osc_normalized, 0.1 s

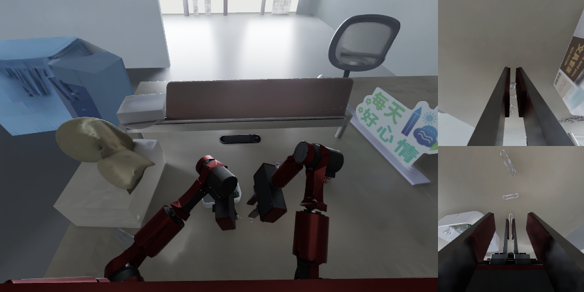R 439 -114 72, -1 35 -94, -100 0 1, 40. L 440 -53 20, 0 -28 -96, 100 0 0, 7. Base. Head 0 45. Camera 92 -5 717, 71 0 -71, -1 -100 -1

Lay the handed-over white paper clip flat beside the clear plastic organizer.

[0.000, -0.017, 0.024, 0.000, 0.000, 0.000, 0.14, -0.002, -0.001, -0.003, 0.000, 0.000, 0.000, 0.94, 0.000, 0.000, 0.000, 0.000, 0.000]
